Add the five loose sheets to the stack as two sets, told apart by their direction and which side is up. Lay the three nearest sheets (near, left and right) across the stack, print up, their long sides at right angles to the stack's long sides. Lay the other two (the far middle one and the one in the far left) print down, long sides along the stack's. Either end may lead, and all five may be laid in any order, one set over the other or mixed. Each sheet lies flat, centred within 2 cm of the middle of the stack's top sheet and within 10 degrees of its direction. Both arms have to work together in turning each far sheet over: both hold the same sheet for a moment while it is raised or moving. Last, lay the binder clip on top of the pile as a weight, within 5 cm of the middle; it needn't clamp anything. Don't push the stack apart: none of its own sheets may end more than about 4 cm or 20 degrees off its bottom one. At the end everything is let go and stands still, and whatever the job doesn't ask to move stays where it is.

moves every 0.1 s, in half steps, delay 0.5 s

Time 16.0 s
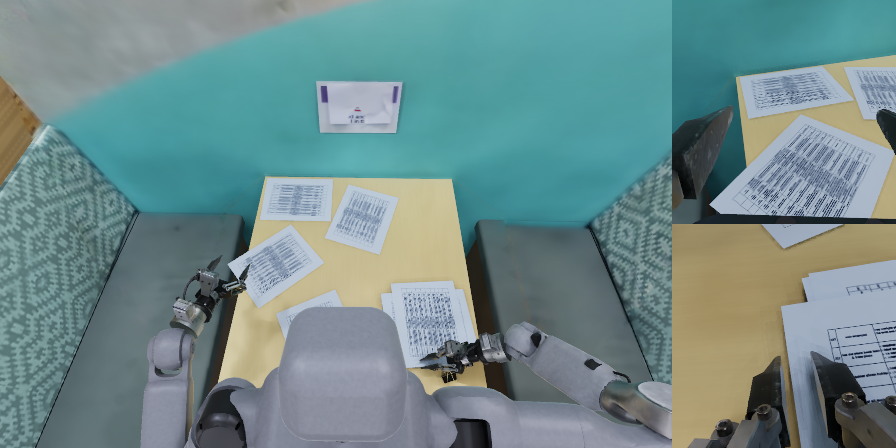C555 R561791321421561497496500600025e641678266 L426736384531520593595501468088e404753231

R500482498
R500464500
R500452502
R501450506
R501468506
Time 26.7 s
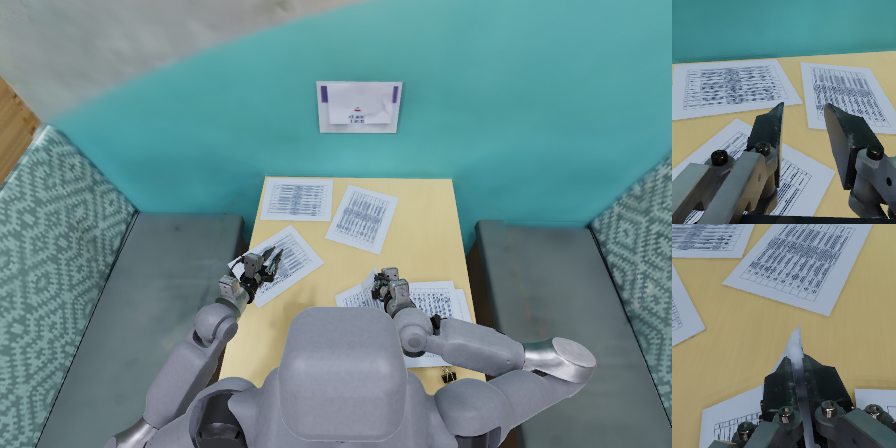C555 R531758380484560578598501520009e630723300 L459742397540527588592488462027e380744258

R555512501500510498492 L547516520496504497500
R552520499498506498492 L547516518496504499500e507506555
R563526502498506500492 L554520525494504501500e511506567
R579530501498510498492 L566524527494504501500
R556524498498508498492 L547516520
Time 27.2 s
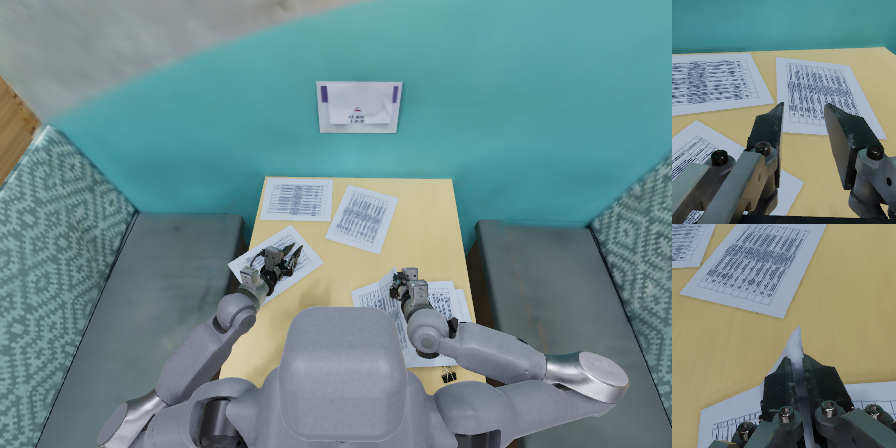C555 R547759381492560580600501510009e637712288 L474746403545529585589482459027e380747276

R552530497 L545520518496504501500e511500551
R556538498 L552526523495504505500e513496565
R574548498 L562530526495504507500
R554536497 L547520518
R554538495 L543522518497502504500e517494552
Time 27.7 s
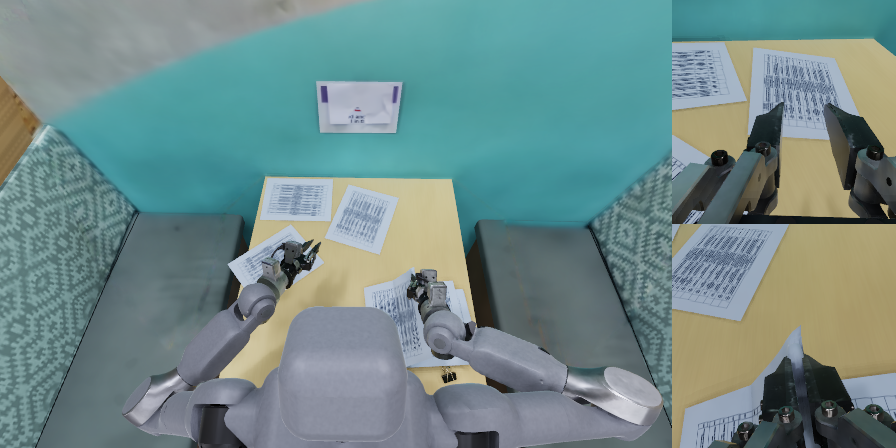C555 R559763382496560580600501505009e641702278 L486751407547532582588480457027e386752288

R554542499 L550530524495502507500e521490566
R570554497 L564534524495504509500
R550540495 L543526516495502507500
R552542495 L541526517495502507500e523488551
R554544499 L548532524495500511500e529482565
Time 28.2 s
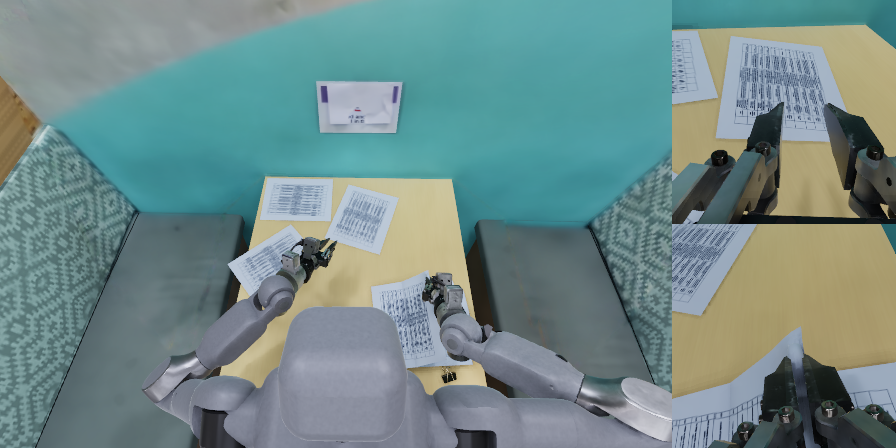C555 R570770383495560580600502505009e642693271 L498757412548537580588481456027e392754301

R572554496 L560536524496502513500
R562550496 L561540522494502513500
R552548495 L556544525494502513500e549486562
R536536495 L543534520495500511500e530474557
R527534494 L537532523498500512500
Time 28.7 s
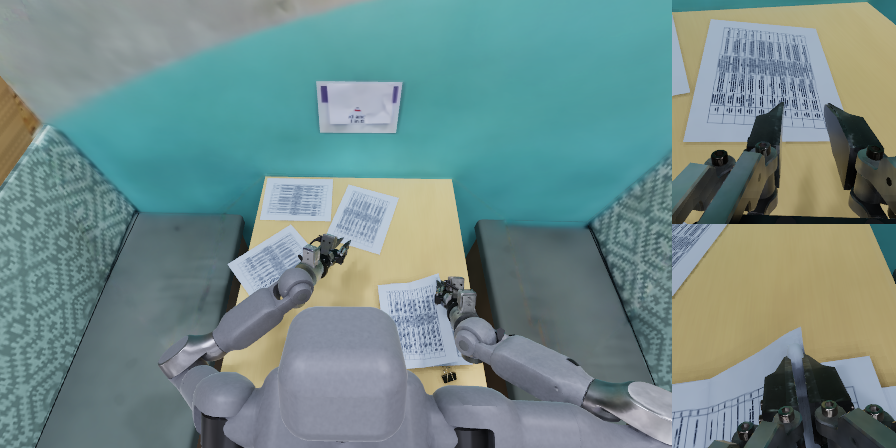C555 R584780384495560580600502505009e642688268 L513765418546544577588486455027e401753316

R522534495 L549538522496502513500
R513526494498500498518 L549542522493500511500
R505514495498500498518 L541536521495500511500e539470549
R501508496498500500515 L522524513497500506500e512458547
R503492496500500500505 L516516516499500506500
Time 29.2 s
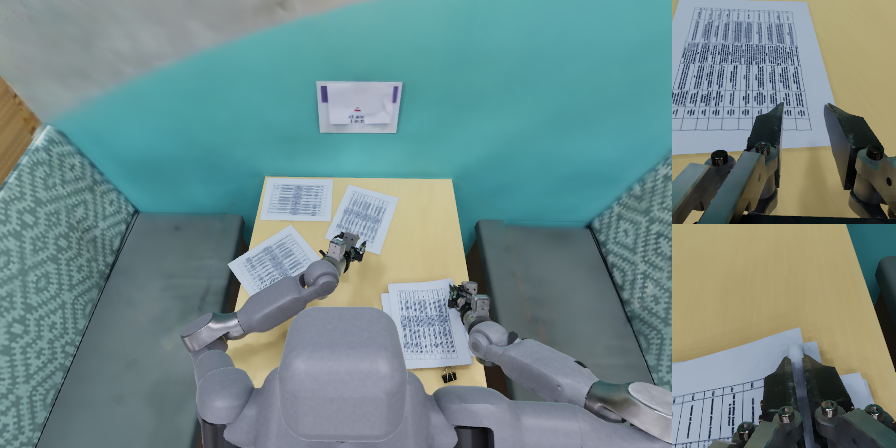C555 R593787384496560580600501505009e642687267 L524773422543551574589492455027e411750329

R503478496 L518518514499500506500
R502472498 L521518509e518472530
R500480502 L511512507e504462532
R500484500 L505506509501500504500
R502484498 L505508507
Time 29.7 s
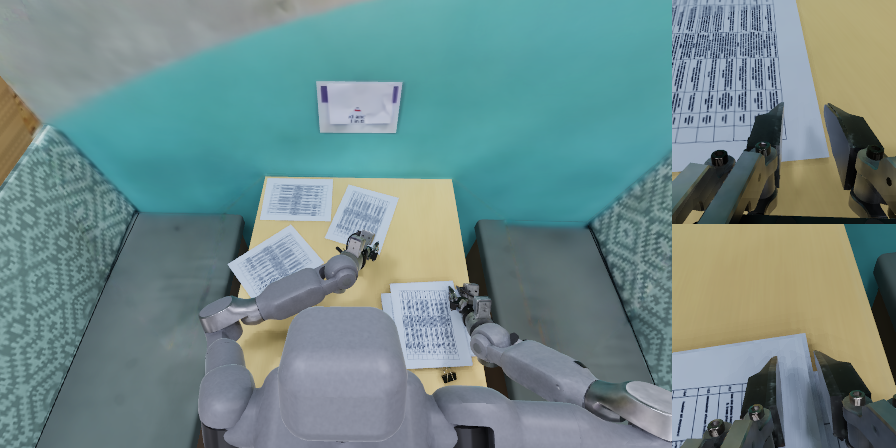C555 R594790384496560580600501505025e642687267 L534781426539557572589496454027e420745338

R502482500 L509508505498500502500
R502484500 L511508505e507470523
R500484500 L509506507e506462527
R500482500e498480500 L505504509501500504500
R500488502e499484504 L504506503
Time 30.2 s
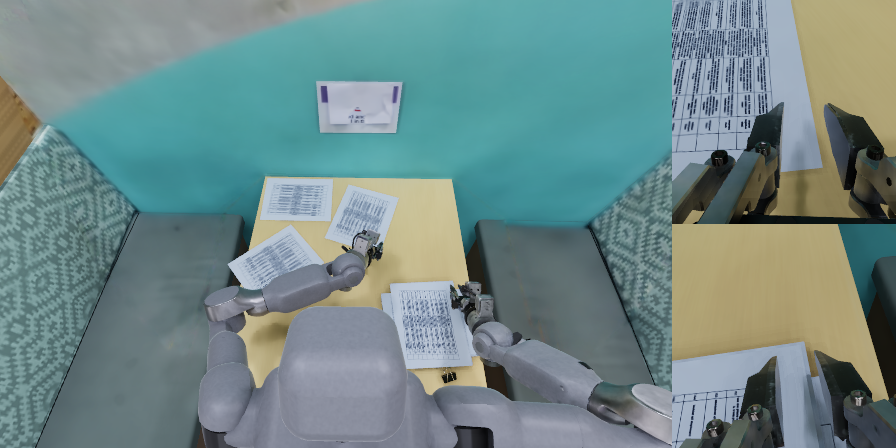C555 R594785383496560580600501505025e641684266 L537784427538559571589498454027e423740344

hold
R501504496 Le499488508
R501502496 Le499488506
R502502498 L497498504
hold
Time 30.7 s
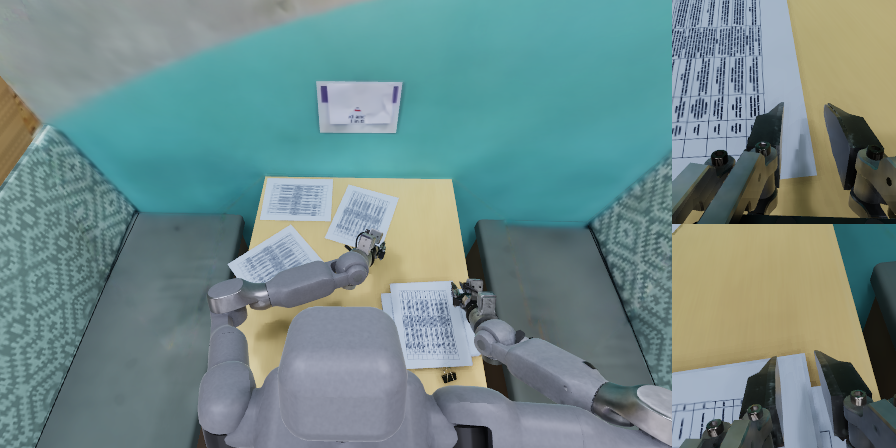C555 R594781384496560580600500505025e641681265 L540785428538560570589498454027e425736347

hold
hold
hold
hold
hold
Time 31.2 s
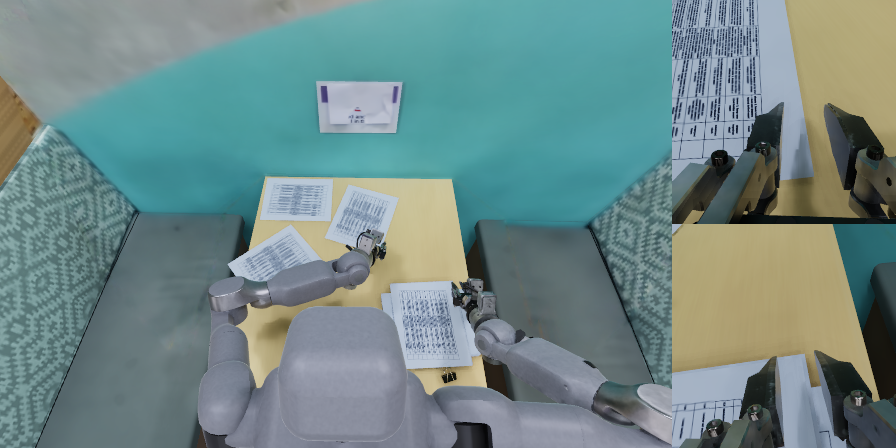C555 R594781383496560580600500505025e641680265 L540785428538560571589498454027e425735348

hold
L502516500
L502532500
L501546496
L503550494
L503542496
L503536496
L503520496500502500473
L503512494498502500473
L501512492498500502482
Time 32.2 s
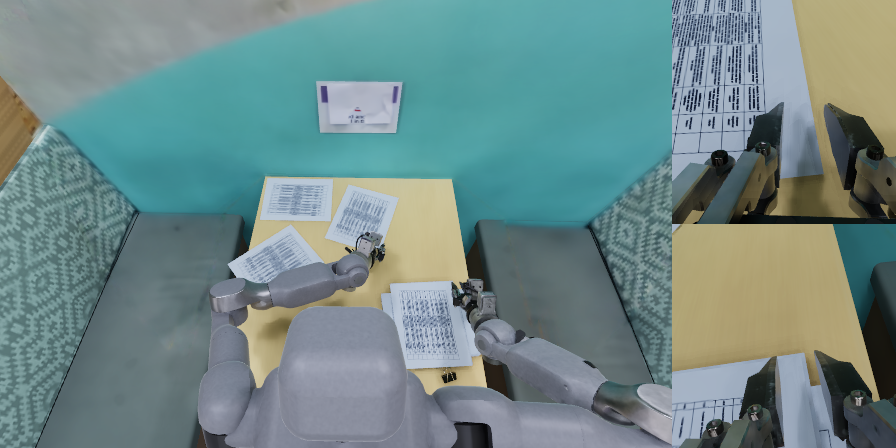C555 R594781383496560580600500505025e641680265 L539792429537560571589498455027e425737347

L499510494498500502491
L501510494498500502491
L501510494498500500491
L501488494
L501468494e493482509
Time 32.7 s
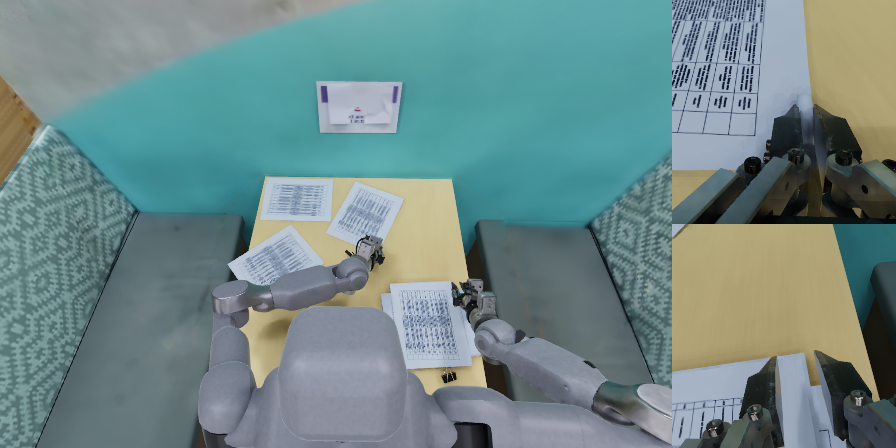C555 R594781383496560580600500505025e641680265 L540795429538559571589498454009e426738346

L501450496e492474513
L503436506
L503454506
L503474506
L499488504
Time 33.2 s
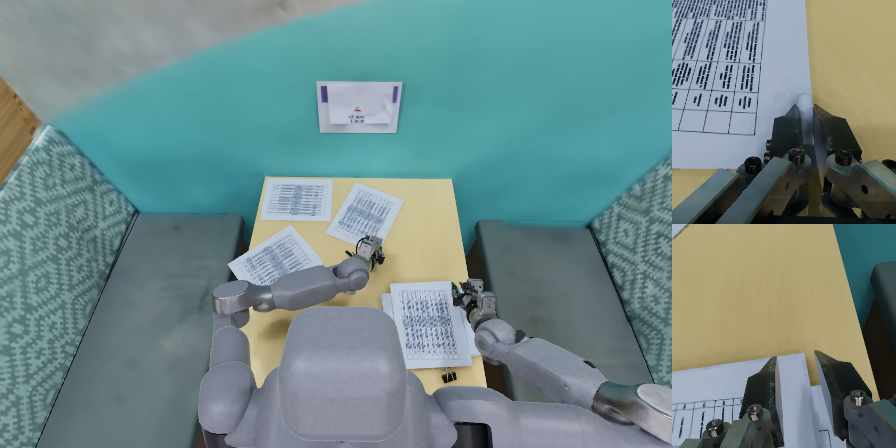C555 R594781383496560580600500505025e641680265 L540795427537561570589498455009e426737347

L501490504
L501490506
L501490504
L501492504
L500496502
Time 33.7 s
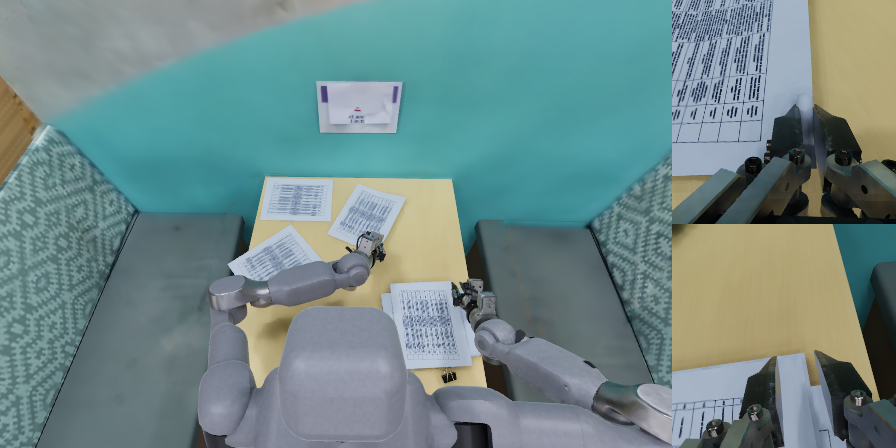C555 R594781383496560580600500505025e641680265 L540788428537561570589498454009e425734348

hold
hold
hold
hold
hold
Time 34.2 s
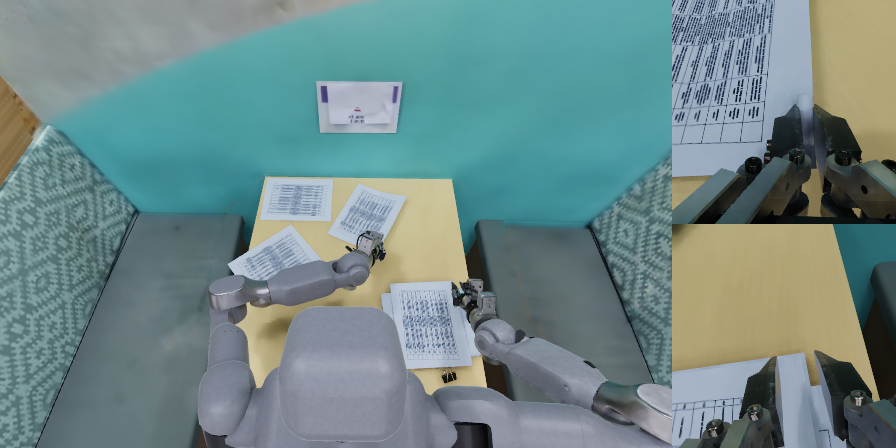C555 R594781383496560580600500505025e641680265 L540787428537560570589498454009e424734348

hold
R488498504499504508520 L496498484497504496492
R477496507500508516520 L492496471495508493492
R460488516501510526515 L485496452490512489492
R450484519502512532505 L486496437488514485492
R446482521505514534500 L480496430486516484492
R444486522503514536500 L482494426485518482492
R442490522503514536500 L480494426485518482492
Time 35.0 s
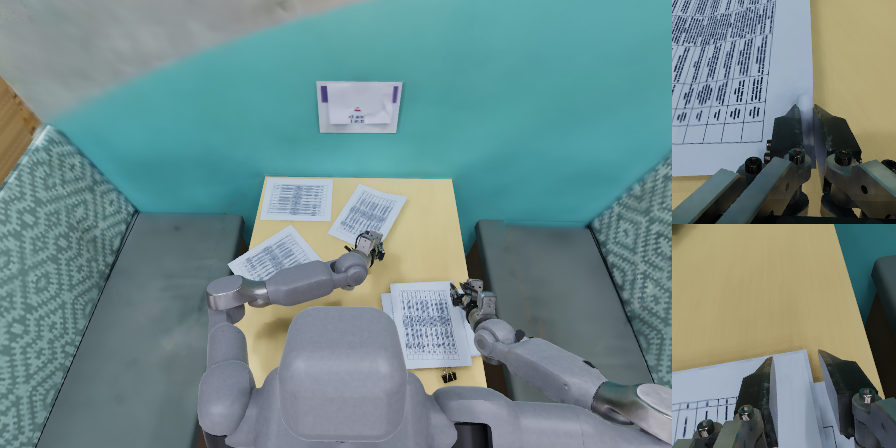C555 R591782384494561579600509500042e641683266 L538786425542560568587494451009e419733346

R445488526503514534500 L480494426486516484492
R447492525503514536500 L480494426486516484492
R449490527503514536500 L480492426485518482492
R451496527501516536500 L479494434488516483492
R449494529503516536500 L480496442488512487492
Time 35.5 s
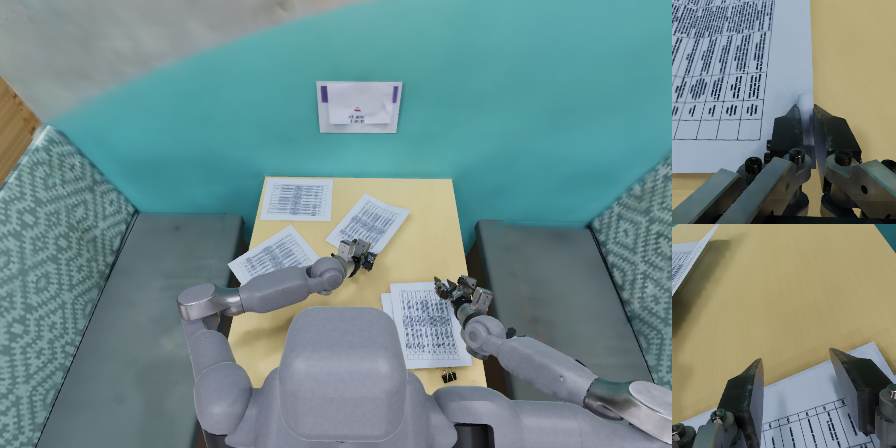C555 R580779388487557581592536489045e642689269 L533784410558560555578477442009e404732339

R449498529503514536500 L490498453491510491492
R451502529503514534500 L493500465493508493492
R453506528501514534500 L497502480496504497492
R457506524500514532500 L499504492
R472504518501510520500e487552506 L501502494e499490504
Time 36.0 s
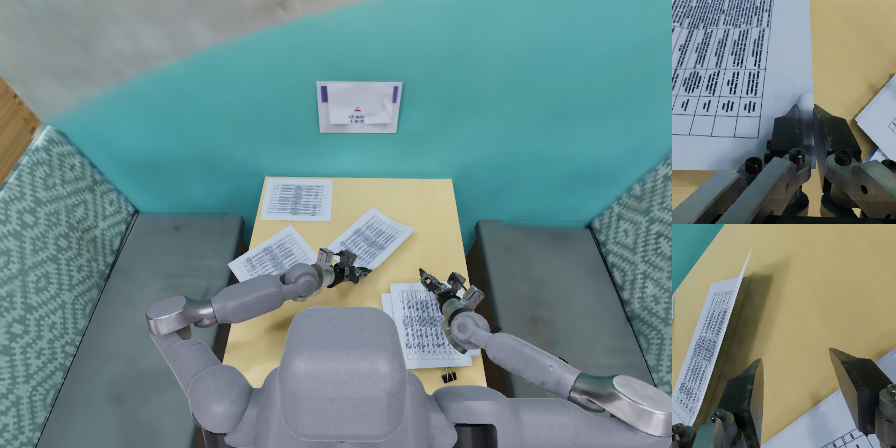C555 R566778395480550584571567477045e641702274 L527781393574556538565460435009e390729330

R476506513500506516500e486548500 L501502496e499488506
R480506513500508516500 L499502496
R483506512500508514500
R485504510502504512500
R489502510501504510500
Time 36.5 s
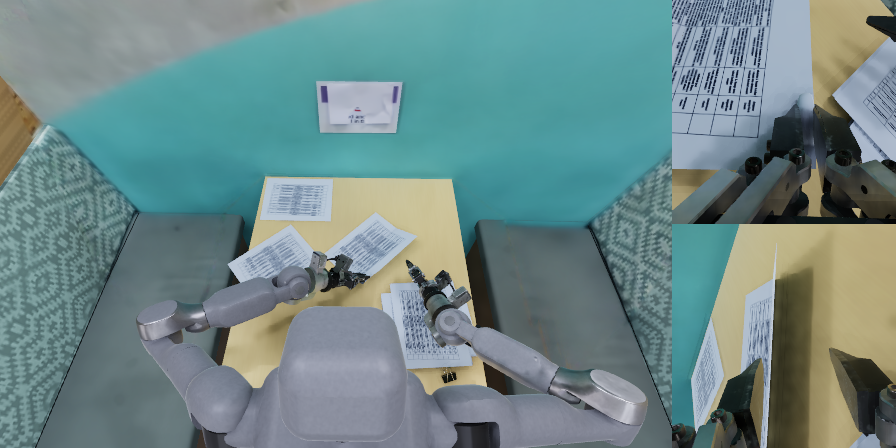C555 R556778400478545587550581471045e638714279 L526781390576555536562456435009e387727327

R491504507499506510500
R489502510499504510500
R489504510501504508500
R493502507501502506500e491524495
R496502501e493516493
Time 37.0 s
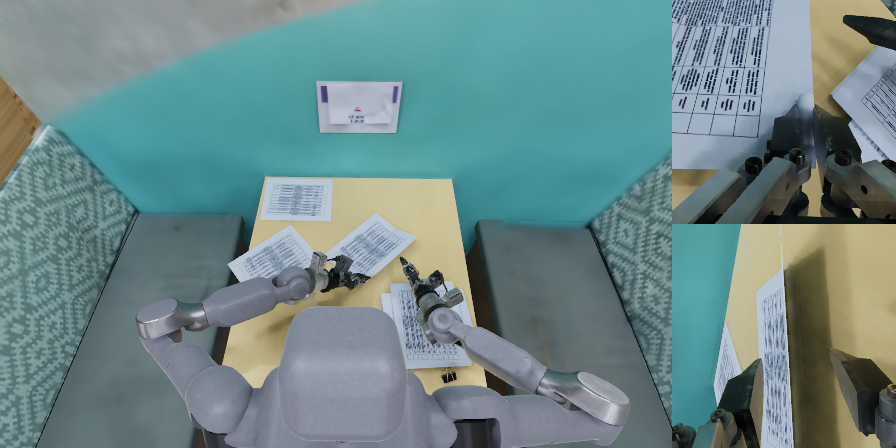C555 R552780403477542588539587469045e636722279 L526781390576555535562456435009e387726328

Le499490504
Le499490504
hold
hold
hold
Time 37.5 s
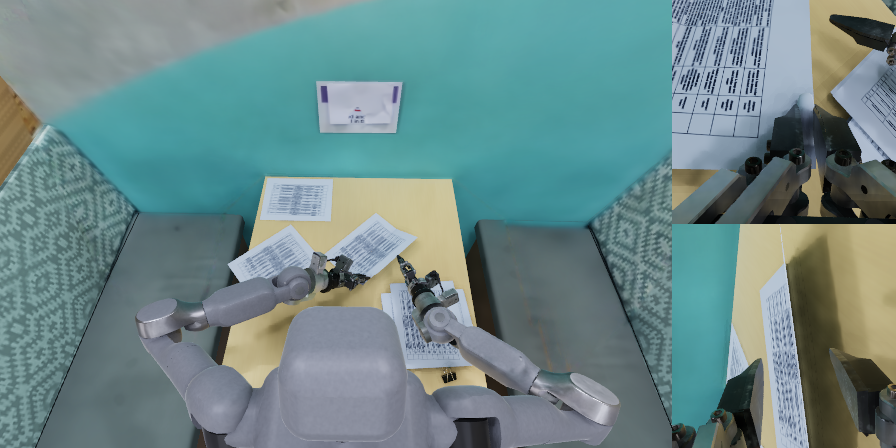C555 R550780405476540589532589468045e634726279 L526781390576555535562456435009e387726328

R500508512500508498500
R499514522500514498500
R487518536500508502500
R486522546
R492520545e470546514
R493516539e471542510
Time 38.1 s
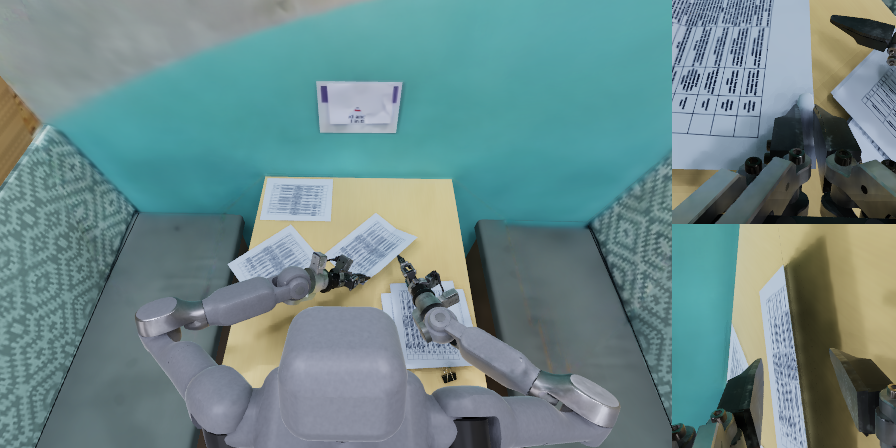C555 R551781406479540589532589467045e633729280 L526781390576555535562457435009e387725329

R497508523500502500460
R501502508500500500460
R500494502502500500465
R502496502502500500484
R502498502500500500492
